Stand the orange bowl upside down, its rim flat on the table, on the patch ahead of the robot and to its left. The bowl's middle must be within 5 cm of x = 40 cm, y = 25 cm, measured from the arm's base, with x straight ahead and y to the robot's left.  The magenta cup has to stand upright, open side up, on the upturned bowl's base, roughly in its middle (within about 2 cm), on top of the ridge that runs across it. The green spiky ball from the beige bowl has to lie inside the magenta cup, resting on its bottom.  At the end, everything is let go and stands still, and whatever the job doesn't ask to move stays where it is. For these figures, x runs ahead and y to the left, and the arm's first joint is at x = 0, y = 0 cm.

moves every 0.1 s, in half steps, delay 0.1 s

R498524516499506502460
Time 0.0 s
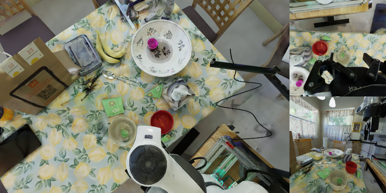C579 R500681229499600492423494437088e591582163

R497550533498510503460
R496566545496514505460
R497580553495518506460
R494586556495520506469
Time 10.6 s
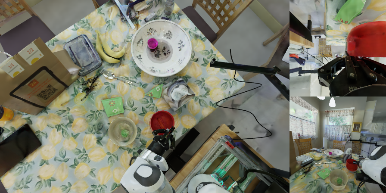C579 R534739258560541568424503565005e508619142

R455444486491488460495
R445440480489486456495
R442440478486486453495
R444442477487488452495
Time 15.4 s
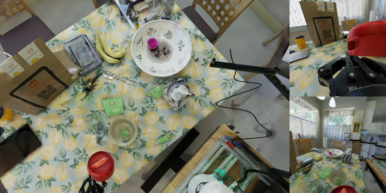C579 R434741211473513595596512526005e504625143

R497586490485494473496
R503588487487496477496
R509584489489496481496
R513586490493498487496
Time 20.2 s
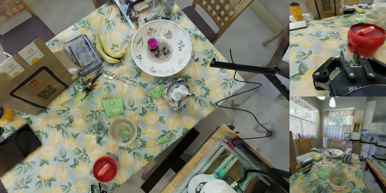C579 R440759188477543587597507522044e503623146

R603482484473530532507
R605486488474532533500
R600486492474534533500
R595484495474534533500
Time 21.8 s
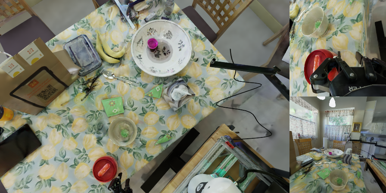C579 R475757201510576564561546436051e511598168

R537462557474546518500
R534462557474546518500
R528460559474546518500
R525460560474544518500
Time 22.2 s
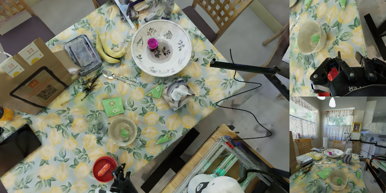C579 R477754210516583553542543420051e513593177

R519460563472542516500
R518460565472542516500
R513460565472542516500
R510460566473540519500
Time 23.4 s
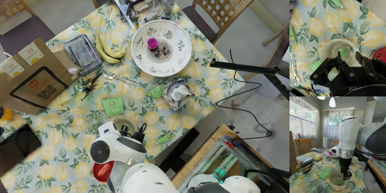C579 R475743247510599508464511407051e526586204

R487488517488524519500
R489490511488520516500
R492500507491512511500
R494508501495506506500
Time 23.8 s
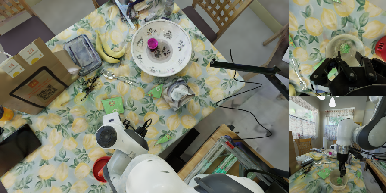C579 R473743251503600502451503413051e527586208

R496516495
R496520492498500503500
R495524494
R495524496498498503500
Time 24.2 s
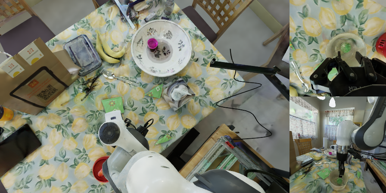C579 R473744251501600501448501415051e527587209

R497520498
R498514496
R498508496
R498504493
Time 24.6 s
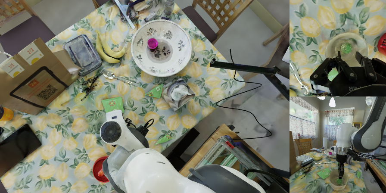C579 R473747251500600501447501415051e525589211

R496502492
R498500493
R501500496
hold
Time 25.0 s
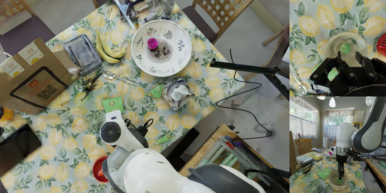C579 R472747251500600500449500414051e525589211

hold
hold
hold
hold
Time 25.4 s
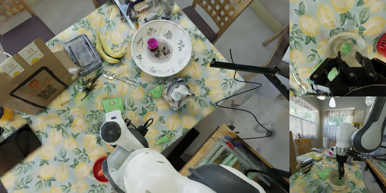C579 R472747251500600500449500414051e524589211

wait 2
R501522498
R501544498
R503560500
R503570500
R500562503
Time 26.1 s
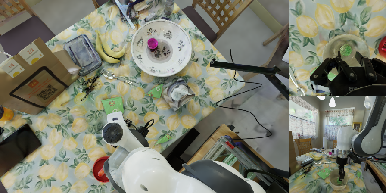C579 R473752250500600500449500414051e522591213

R496552505
R491538508
R489530507
R489522507
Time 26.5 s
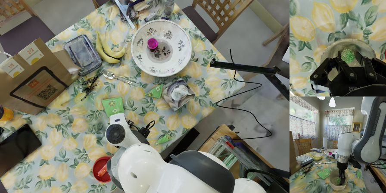C579 R475760250500600500449500414051e518596216

R489516507
R491510505499500502492
R491506505499500502492
R492504507500500500493
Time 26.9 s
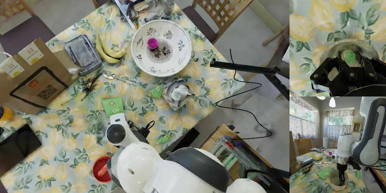C579 R474761250500600500449500414046e516598218

R492504507
R492504507
R494504505
R496502502
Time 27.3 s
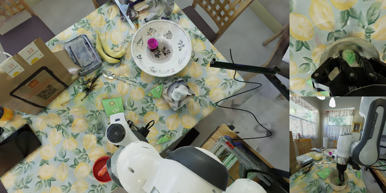C579 R473762250499600500449500414042e516598218

hold
hold
hold
R503498500500500500460
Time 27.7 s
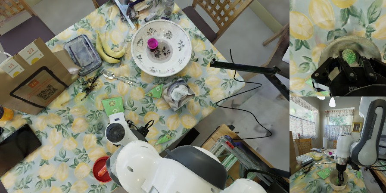C579 R473762250499600500449500414042e516599218

R503498500500500500460
R503498500500500500461
R503498500500500500468
R503498500500500500468
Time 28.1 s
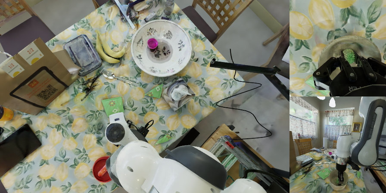C579 R473762250499600500449500414033e516598218

R503498500500500500468
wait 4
R501456498
R501414498
R505374504
R508346506
R518364529500504500490
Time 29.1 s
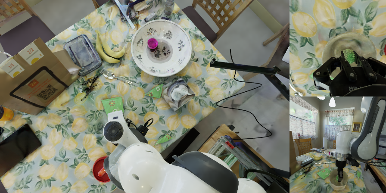C579 R472751252499600500449500414033e522593214

R529394550502506501490
R538428562502508501490
R541462575503508500490
R539482583503508500490
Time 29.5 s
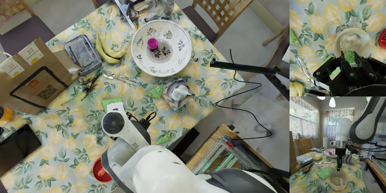C579 R475737261497600501445499416033e531585211

R534492590503508500490
R529496596502506501490
R526500601502506501490
R523504601502508501490
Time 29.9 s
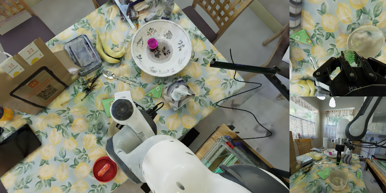C579 R481736273496600503442501419033e534585214

R520506602502510501490
R517508602502510501490
R516508601500508503490
R516508603500508503490
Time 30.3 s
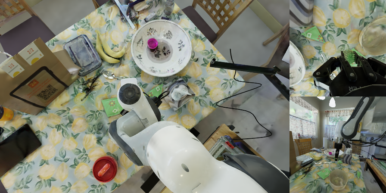C579 R485735286496600505439501421033e534587218

R518508605499508502490
R517510602499510502490
R516510603500510503490
R518510605500510503490
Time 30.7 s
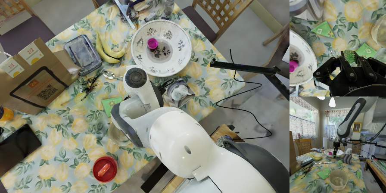C579 R489735301494600507435501424033e534590224

R519510603500508503490
R518510605500508503490
R519512606500510503490
R518512605500510503490
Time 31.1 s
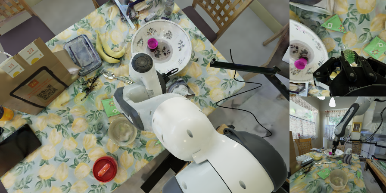C579 R493735315493599509431502428033e534594230

R518512605500510503490
R518512607500510503490
R518512605500508503490
R518514607499508504490
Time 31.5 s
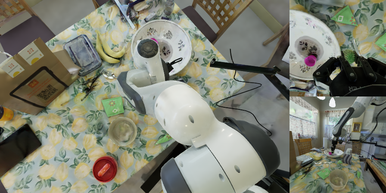C579 R497734329493599510428502431033e534599236

R520516609499508504490
R518516607499510504490
R518520607499510504490
R518524607499510504490
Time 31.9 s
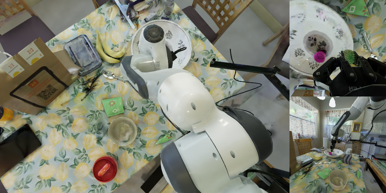C579 R501734343492599512424502435033e535605243

R516528606499508504490
R518536607500508503490
R518542607502508504490
R516544606501508506490
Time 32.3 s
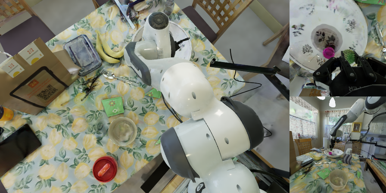C579 R504736355492599513422502437033e535611248

R510538579499506504490
R508538572499506504490
R504536564499504504490
R503536561499504504490
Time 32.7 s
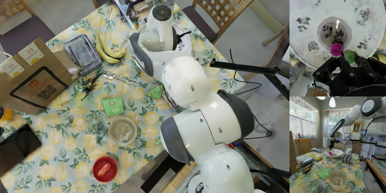C579 R507739366492599514420502439033e536620254

R502532552499504504490
R503530545498506506490
R502528540498506506490
R502526537498506506490
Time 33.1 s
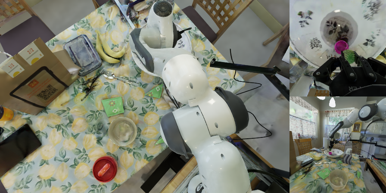C579 R508742372492599515420502440033e537627258

R503524532499504504490
R502522530499506504490
R504522528499506504490
R504522528498506506490
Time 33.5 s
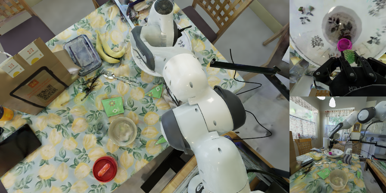C579 R509744375491598515420502440033e537631259

R503520522496506505490
R502518517496506505490
R500516513498506503490
R500514510498506503490
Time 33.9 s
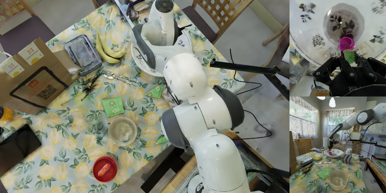C579 R509745377491598515420502440033e538634261

R499514507498506503490
R501514506498506503490
R504512505498504503490
R504508505
